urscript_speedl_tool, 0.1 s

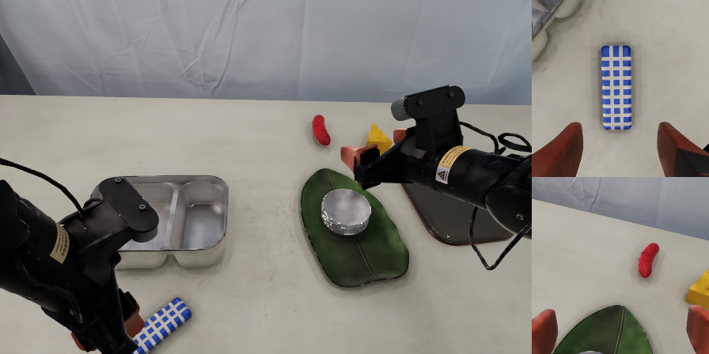R 167 334 405, -39 42 82, 90 0 43, 89. L -151 373 175, 17 98 15, 68 -1 -73, 52. Camera 485, 1 70 71, 100 -2 0

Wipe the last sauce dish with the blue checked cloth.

speedl(in_tool([-0.001, 0.001, 0.006, 0.00, 0.00, 0.00]), a=5) # right
rq_move(28) # right
speedl(in_tool([0.000, 0.000, 0.000, 0.00, 0.00, 0.00]), a=5) # left
rq_move(122) # left
